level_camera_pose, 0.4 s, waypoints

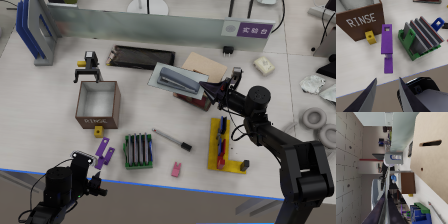R 105 768 479, -83 3 56, 1 100 -4, 3. L -243 868 223, 23 72 66, 94 1 -34, 41. Camera 953, -1 90 44, 100 1 0
R526692370417503556501600496003 L439717306523572566594501466041

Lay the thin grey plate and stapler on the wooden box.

R548694384428500570500600500000
